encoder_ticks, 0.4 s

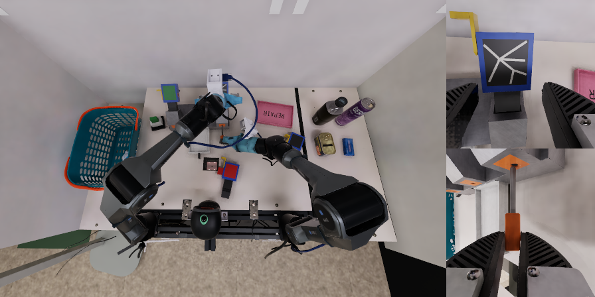R joints 19 102 -47 88 34 -49, 326 -23 52, 29 70 -65, 3 -69 -73, 16. L joints -42 120 -108 26 50 -52, 480 -13 151, 64 -11 -76, -3 -99 11, 68. Camera 111 -27 698, 28 1 -96, 1 -100 -1
2267,3209,1513,3051,2435,1493,16,1567,3411,817,2342,2620,1460,68

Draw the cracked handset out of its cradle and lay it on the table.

2267,3209,1513,3051,2435,1493,0,1519,3415,857,2451,2649,1346,68
